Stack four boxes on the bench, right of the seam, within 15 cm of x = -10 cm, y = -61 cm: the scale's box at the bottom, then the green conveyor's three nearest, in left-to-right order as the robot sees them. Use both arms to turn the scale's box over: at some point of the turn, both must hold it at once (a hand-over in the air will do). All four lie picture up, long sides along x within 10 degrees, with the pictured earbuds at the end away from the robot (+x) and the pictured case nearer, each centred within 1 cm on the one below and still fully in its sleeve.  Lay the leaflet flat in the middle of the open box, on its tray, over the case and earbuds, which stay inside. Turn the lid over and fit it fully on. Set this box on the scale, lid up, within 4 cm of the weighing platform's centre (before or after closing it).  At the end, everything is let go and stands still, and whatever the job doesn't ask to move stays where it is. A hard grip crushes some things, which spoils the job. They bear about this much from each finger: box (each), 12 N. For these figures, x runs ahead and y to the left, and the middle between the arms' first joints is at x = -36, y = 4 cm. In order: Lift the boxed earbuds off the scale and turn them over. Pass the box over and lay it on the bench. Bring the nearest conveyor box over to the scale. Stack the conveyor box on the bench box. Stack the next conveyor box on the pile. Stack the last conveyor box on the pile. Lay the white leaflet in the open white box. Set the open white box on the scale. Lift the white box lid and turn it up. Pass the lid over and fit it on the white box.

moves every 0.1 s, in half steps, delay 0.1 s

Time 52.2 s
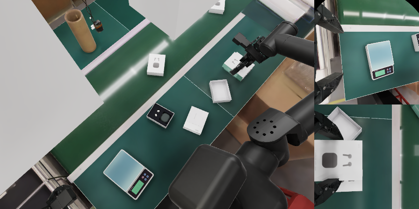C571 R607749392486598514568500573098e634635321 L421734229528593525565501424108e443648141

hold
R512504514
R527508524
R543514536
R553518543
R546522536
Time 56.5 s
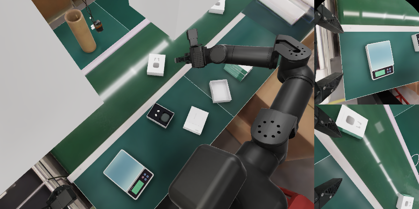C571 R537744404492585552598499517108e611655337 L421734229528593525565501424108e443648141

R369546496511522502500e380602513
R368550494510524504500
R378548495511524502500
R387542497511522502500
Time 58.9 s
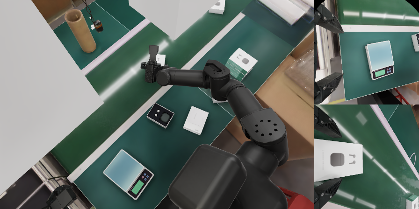C571 R497768410507576565599500490108e561683333 L421734229528593525565501424108e443648141

R500518508
R501518511
R501520511
R499516507497500500495
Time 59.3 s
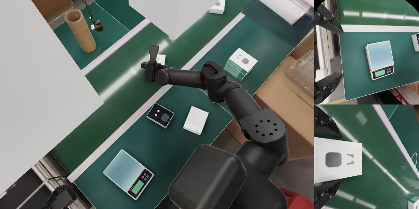C571 R497771412507576565599500490108e558684331 L421734229528593525565501424108e443648141

R499512504497500500495
R500504503500500500495
R499502499500500500494
R497502497500500500494
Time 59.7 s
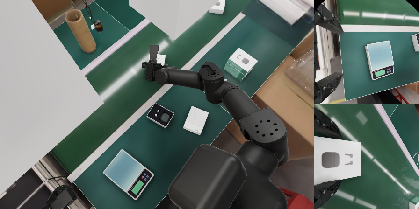C571 R498772414507577564599500490103e556684330 L421734229528593525565501424108e443648141

R500504497500500500494
R500502497500500500494
hold
hold
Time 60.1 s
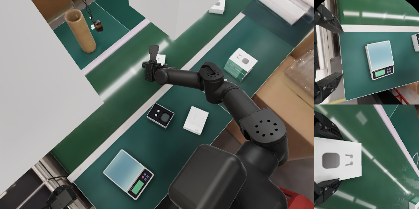C571 R497772413507576564599500490098e556684331 L421734229528593525565501424108e443648141

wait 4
R504482498500500500495
R507462498500498500507
R524436503501494501500
R541420502500490503500
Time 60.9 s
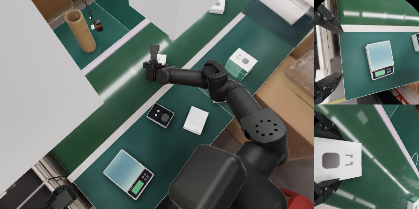C571 R499769412507577564600499491098e562682333 L421734229528593525565501424108e443648141

R574420499500482503500
R594428491501476501500
R613438488501474501500
R614444484501474501500e652432489
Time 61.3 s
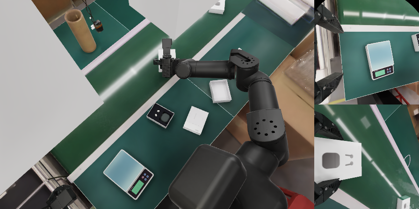C571 R515755410497577564600499505098e588672339 L421734229528593525565501424108e443648141

R622448486501474501500e643422475
R621452485501472501500
R627456488501472499500
R625458486501472499500
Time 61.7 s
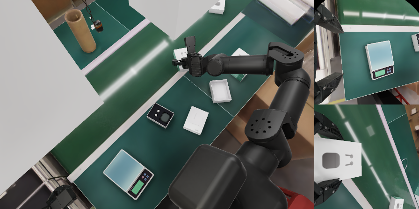C571 R538746406483577562597501526098e615655334 L421734229528593525565501424108e443648141

R632466485501474499500
R634472483501474499500
R635478484503474497500
R635482484503472497500
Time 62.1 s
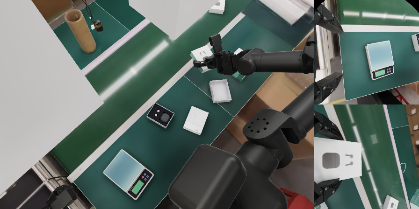C571 R562740402470576557589501546098e630635324 L421734229528593525565501424108e443648141

R636488483500472497500
R641492484500474497500e507442468
R632496487503476497500e502462480
R627504485501478496500
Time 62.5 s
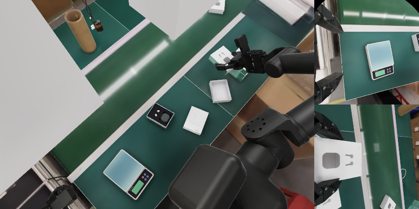C571 R587737398458576549577501564098e635622316 L421734229528593525565501424108e443648141

R596506489500484497500
R572502498501488499500
R533498500503494500500
R511500502
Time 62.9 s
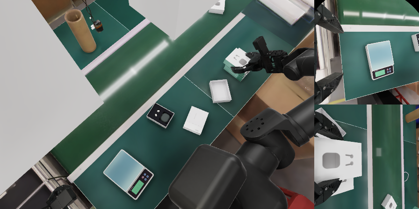C571 R604739395453577544569500572098e635621314 L421734229528593525565501424108e443648141

R494496503
R496496504
R496496504
R496496504
R496496504
R497496503
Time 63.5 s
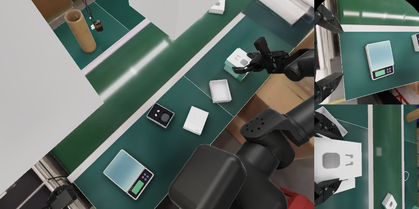C571 R605739395454576545569500572098e635621314 L421734229528593525565501424108e443648141

R497498503
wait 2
R512502514
R524508524
R539514540
R548518548
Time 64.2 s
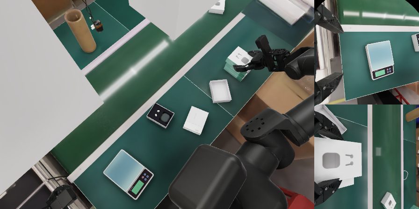C571 R607739399453576545569500573098e635624316 L421734229528593525565501424108e443648141

R543520542
R533524529
R515522511
R506516503
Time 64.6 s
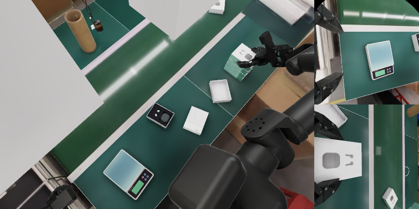C571 R614743406453576545569500572098e634631319 L421734229528593525565501424108e443648141

R504510498499500499514
R504506498499500499511
R504504498500500500509
R500504497
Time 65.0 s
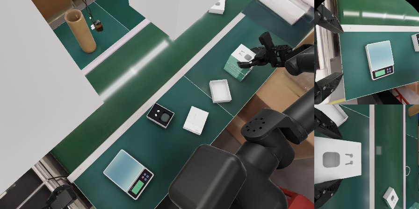C571 R615744407453576545569499573106e634632320 L421734229528593525565501424108e443648141

R503506494
R503504497
R501504499
R501502499
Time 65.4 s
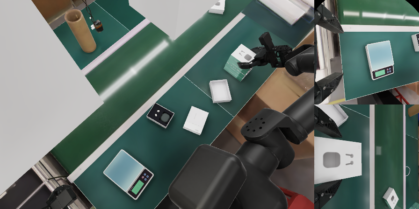C571 R615744407453576545569499573108e634632320 L421734229528593525565501424108e443648141

hold
hold
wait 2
R508486494
R515474486
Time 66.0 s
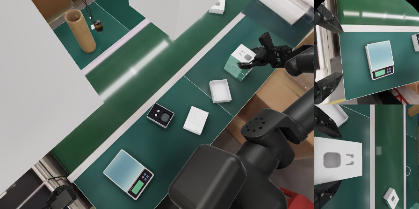C571 R615744406453576545569500573108e634632320 L421734229528593525565501424108e443648141

R527456473
R532446461499498499500
R519448449497486494495
R498454439494476492495
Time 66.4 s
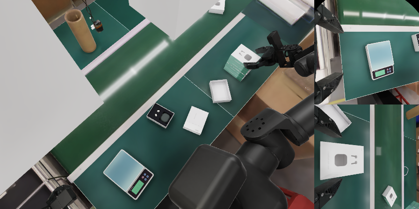C571 R619735400453577543567500574108e635624315 L421734229528593525565501424108e443648141

R461472430492460488495
R438484425492450485494
R419498419492442482494
R416504417492440479494
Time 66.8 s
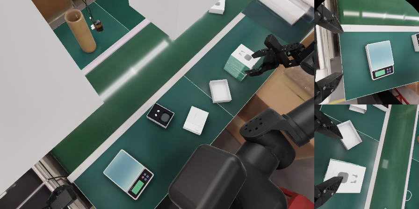C571 R612731385450583524542499591101e634615312 L421734229528593525565501424108e443648141

R412510418495438479494
R412514418497438479494
R411520417499438477500
R409524416502438477500
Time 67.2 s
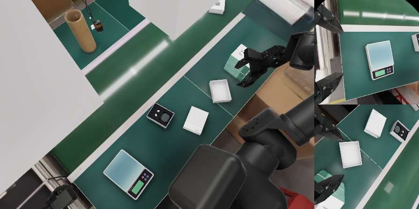C571 R595734368460591500499499600094e629609314 L421734229528593525565501424108e443648141

R408528414505438480500
R411532414506438481500
R411536414509438481500
R406542413509436481500
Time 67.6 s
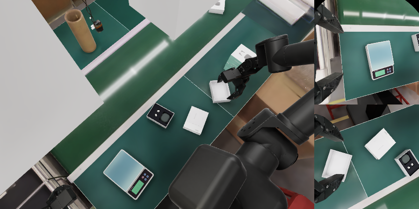C571 R579741351478597491456499590093e622607319 L421734229528593525565501424108e443648141

R405546409512436484500
R406548410512438487500
R413550414512444489500
R418550418511448491500
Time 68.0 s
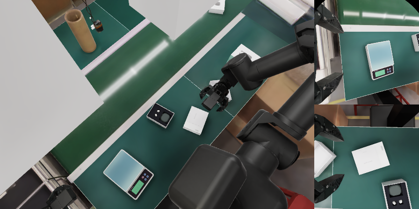C571 R563750336495600495422499563093e618617328 L421734229528593525565501424108e443648141

R437540433507460495500
R452530446504474498500
R479516473501488499500
R492508479e499516501
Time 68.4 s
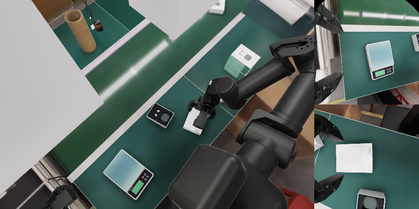C571 R552757326500600501409500541093e618638334 L421734229528593525565501424108e443648141

hold
hold
hold
hold
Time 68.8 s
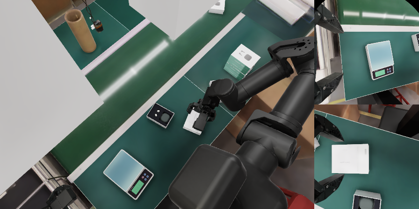C571 R552758324500600499408500540093e618639334 L421734229528593525565501424108e443648141

hold
hold
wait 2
R501506501
R503512500
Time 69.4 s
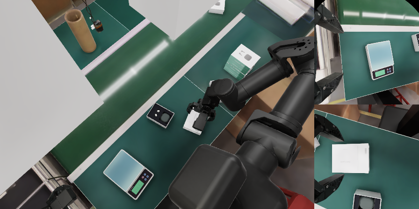C571 R552758324500600500408500540093e618640334 L421734229528593525565501424108e443648141

R503516497
R504512496
R504512496
R504514498
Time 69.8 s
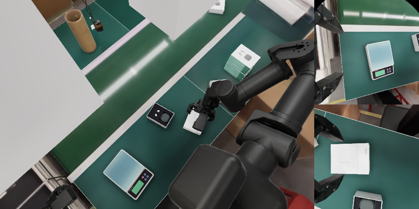C571 R552760325500600500408500540093e619643334 L421734229528593525565501424108e443648141

R503512497
R501512499
R501514499
R503512497
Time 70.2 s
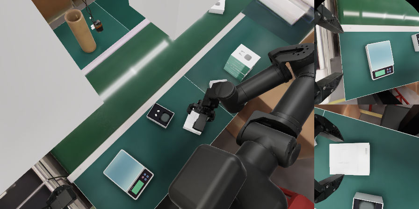C571 R552762325500600500408500540093e621647332 L421734229528593525565501424108e443648141

R501512496
R500512497
R500512494
R500510497
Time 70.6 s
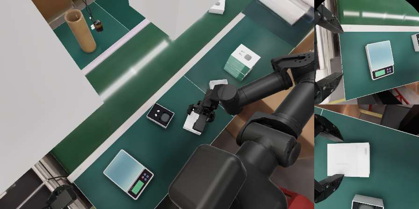C571 R553765325500600500408500540093e625654329 L421734229528593525565501424108e443648141

R499508499
R500508497
R500508497
R500510497
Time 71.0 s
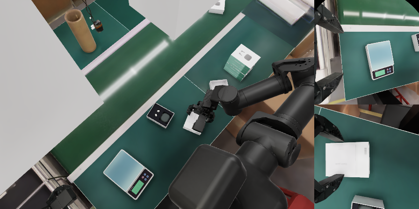C571 R553766325500600500408500540093e627657326 L421734229528593525565501424108e443648141

R500500500
hold
hold
hold
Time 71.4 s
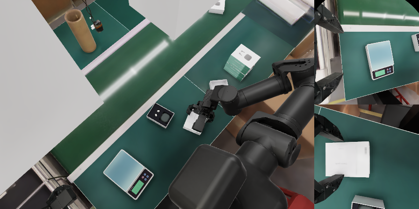C571 R552766325500600500409500540093e627658326 L421734229528593525565501424108e443648141

hold
R501498499
R501500499
R500502500501500499494
R500504500500500500494
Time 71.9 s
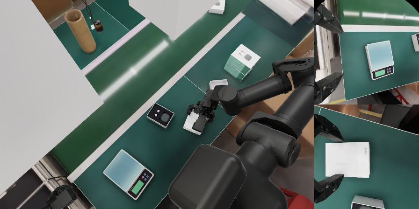C571 R553766325500600500408500540092e627657326 L421734229528593525565501424108e443648141

R500504497499500501488
R501504499500500500489
R504500496500500500490
R507504495500500500493
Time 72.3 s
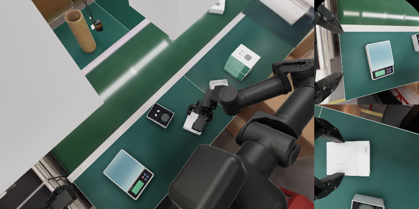C571 R552765325500600501408499540086e627658326 L421734229528593525565501424108e443648141

R507504495499500499494e501502499
R507506495499500499495
R500500500500500500505
hold
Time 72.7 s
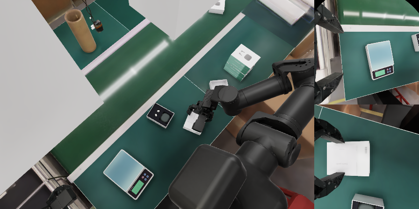C571 R552765325500600501408499540084e627657326 L421734229528593525565501424108e443648141

R500498500
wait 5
R494486500
R489472503499502501500
R464458513494502503500
R446454521494502503500
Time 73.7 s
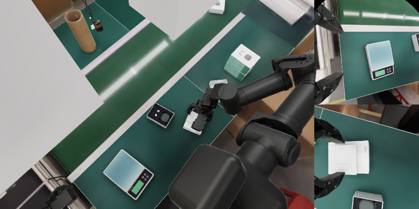C571 R550761325500600499409500541084e625656328 L421734229528593525565501424108e443648141

R412460532492506509500e496610472
R387468536489508512500
R375480541488510513500
R373486542488510513500
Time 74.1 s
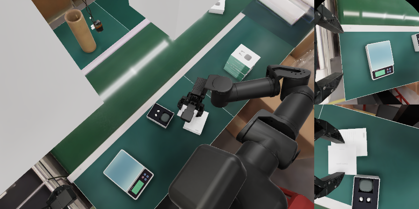C571 R535755330497600492410501544084e622673324 L421734229528593525565501424108e443648141

R384496539488508511500
R393502535489508509500
R418506526492506506500
R439506517495504506500e448510515
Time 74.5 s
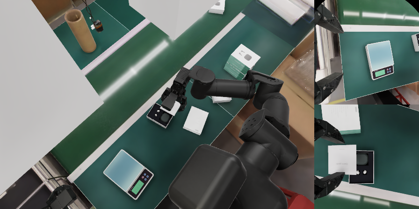C571 R515755337490598483413500550084e606688325 L421734229528593525565501424108e443648141

R469504510e475496515
R492500506
hold
hold
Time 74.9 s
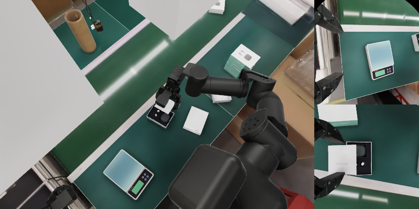C571 R509756339488598482414499551084e601689327 L421734229528593525565501424108e443648141

hold
R494504489
R489508479
R478512461
R473516452
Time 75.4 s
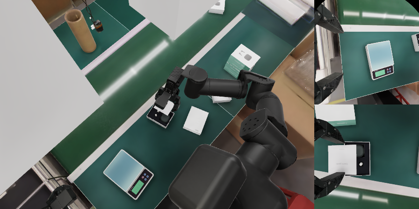C571 R508757336488598482414499552084e600690326 L421734229528593525565501424108e443648141

R472516448e476512497
R475518450e476508500
R481518470
R489520482
